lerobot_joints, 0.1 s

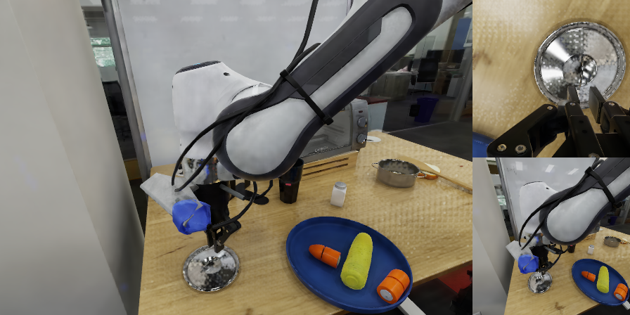R joints 13 35 18 -98 -17 132 128, 596 323 66, 3 -1 -100, 100 1 3, 19. Camera 291 528 422, 68 -61 -41, -68 -73 -4
{"j1.pos": 13.0, "j2.pos": 34.8, "j3.pos": 18.0, "j4.pos": -98.1, "j5.pos": -16.9, "j6.pos": 131.8, "j7.pos": 127.8, "grip.pos": 21}

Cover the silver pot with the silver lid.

{"j1.pos": 13.9, "j2.pos": 39.7, "j3.pos": 17.8, "j4.pos": -93.2, "j5.pos": -16.5, "j6.pos": 130.5, "j7.pos": 127.9, "grip.pos": 22}
